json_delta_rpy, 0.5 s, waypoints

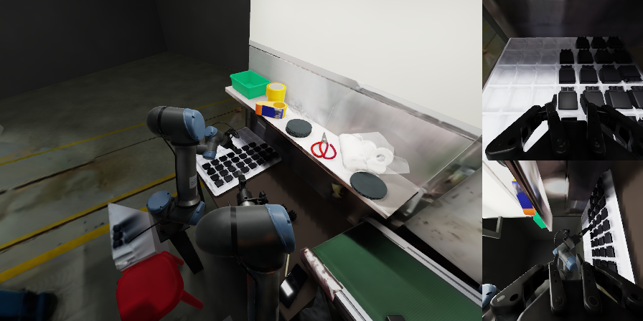R 389 195 256, 39 92 0, 0 0 -100, 40. L 583 547 69, 63 2 -78, 5 -100 1, 51. Camera 74 -312 972, 37 59 -71, 85 -53 0

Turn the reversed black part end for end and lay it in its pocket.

{"right": {"position": {"x": 0.0, "y": 0.0, "z": -0.1}, "grip": 0.46}, "left": {"position": {"x": 69.2, "y": -138.2, "z": 30.7}, "rotation": {"roll": -0.5, "pitch": 15.7, "yaw": -0.1}}}
